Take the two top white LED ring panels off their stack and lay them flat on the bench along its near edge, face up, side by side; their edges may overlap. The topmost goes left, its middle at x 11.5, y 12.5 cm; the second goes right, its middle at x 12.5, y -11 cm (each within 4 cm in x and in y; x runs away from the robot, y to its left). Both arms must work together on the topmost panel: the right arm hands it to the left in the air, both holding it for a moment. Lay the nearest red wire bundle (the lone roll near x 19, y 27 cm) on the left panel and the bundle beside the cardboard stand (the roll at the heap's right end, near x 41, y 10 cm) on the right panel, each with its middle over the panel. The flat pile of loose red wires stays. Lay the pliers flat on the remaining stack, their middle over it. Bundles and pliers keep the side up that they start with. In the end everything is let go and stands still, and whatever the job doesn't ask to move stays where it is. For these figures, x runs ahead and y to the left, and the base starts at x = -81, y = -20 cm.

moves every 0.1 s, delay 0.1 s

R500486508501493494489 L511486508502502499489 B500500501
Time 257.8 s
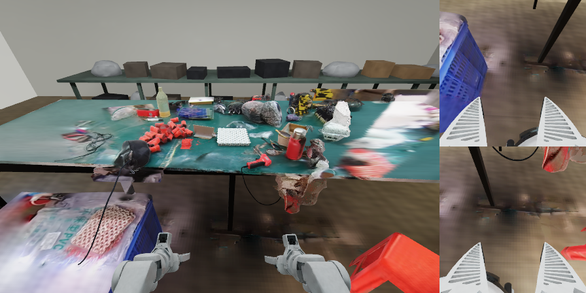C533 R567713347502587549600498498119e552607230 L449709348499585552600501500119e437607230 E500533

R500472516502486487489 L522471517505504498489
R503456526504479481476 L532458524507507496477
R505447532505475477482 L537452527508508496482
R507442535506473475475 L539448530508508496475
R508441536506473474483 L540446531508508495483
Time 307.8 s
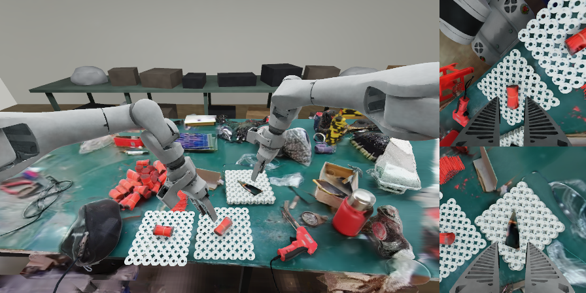C534 R538635401486598511563501577057e579533320 L486637351536593493432531567050e404525309 E500533

done
